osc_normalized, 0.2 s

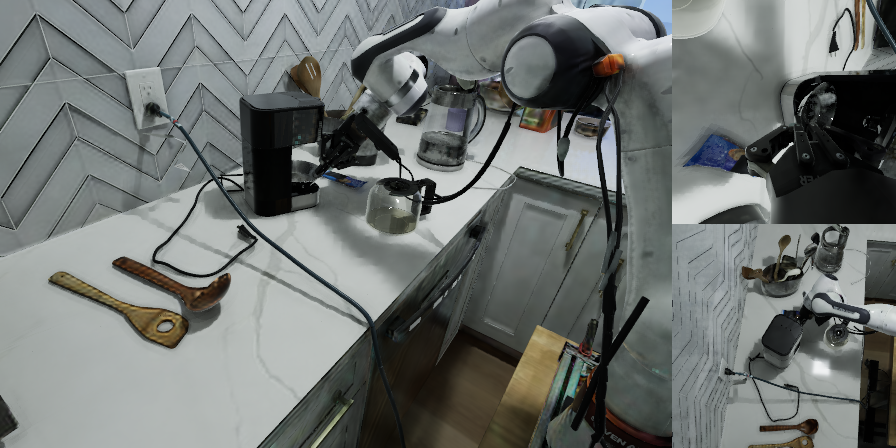R 719 -141 73, 36 53 -77, 43 64 64, 6. Camera 139 532 468, 52 -67 -53, -77 -64 6

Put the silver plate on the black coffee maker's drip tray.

[0.000, 0.000, 0.000, 0.000, 0.000, 0.000, 0.31]
